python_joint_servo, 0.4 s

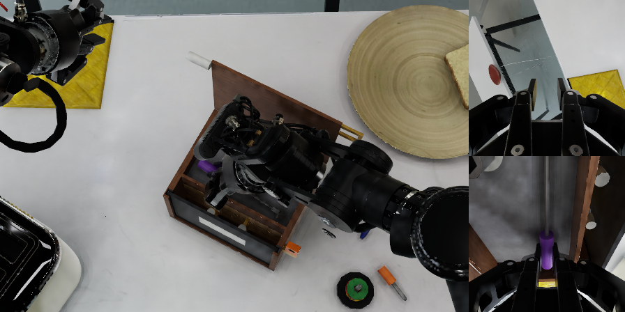R joints 85 -3 -14 59 -81 36 5, 447 20 117, 25 36 -90, -82 57 0, 16. L joints -104 23 48 -50 -50 -19 24, 603 179 302, 56 -32 -76, -66 39 -65, 29. Camera 101 5 1175, 33 -1 -94, -3 -100 0
right.servo_j([1.483, -0.057, -0.243, 1.032, -1.422, 0.628, 0.085])
right.gripper.move(0.016)
left.servo_j([-1.816, 0.395, 0.842, -0.871, -0.879, -0.340, 0.422])
left.gripper.move(0.029)

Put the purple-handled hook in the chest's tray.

right.servo_j([1.482, -0.054, -0.247, 1.025, -1.432, 0.625, 0.102])
right.gripper.move(0.031)
left.gripper.move(0.028)
